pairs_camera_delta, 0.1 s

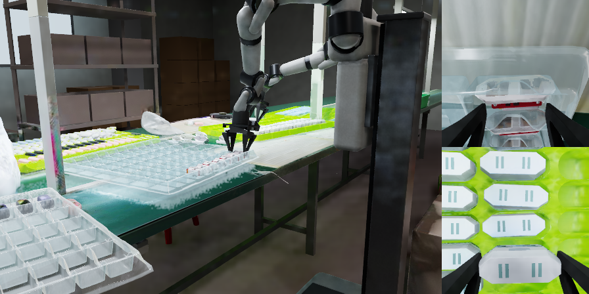R 150 -132 1842, -25 97 -4, -66 -14 74, 65. L 57 15 1300, -8 99 6, 84 10 -53, 53. Camera 304, -1 -98 -20

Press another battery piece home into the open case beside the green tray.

R: position x=+1 y=-1 z=+2 rotation rx=+0.4 ry=+0.2 rz=+0.1 grip=-5 | L: position x=+0 y=+3 z=+2 rotation rx=+0.2 ry=-0.1 rz=-0.2 grip=+1
